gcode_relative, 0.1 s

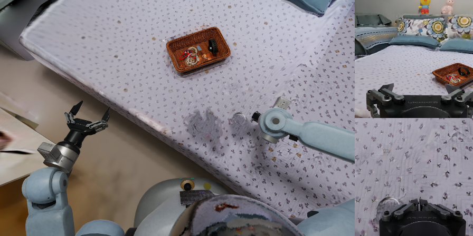R 395 -330 69, 33 -22 -92, -55 -83 0, 5. L 419 318 264, 92 -29 -26, -29 -96 3, 104. Camera 123 46 926, 33 -2 -94, -5 -100 0

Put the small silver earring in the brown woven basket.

T1 G91 G1 X1.7 Y1.1 Z0.5 A0.0 B0.0 C0.1 S0.0
